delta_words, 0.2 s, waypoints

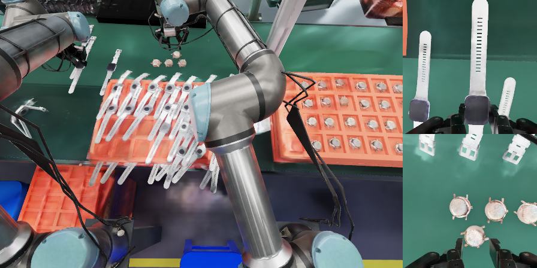R -120 682 708, 2 100 4, -100 2 -7, 40. L -513 676 615, 4 100 9, -100 3 4, 35. Camera 737, 0 92 39, 100 1 0

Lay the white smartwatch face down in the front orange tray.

R right 0 L up 6 near 38 tipnear 10 ccw 2 tipright 6 close 25
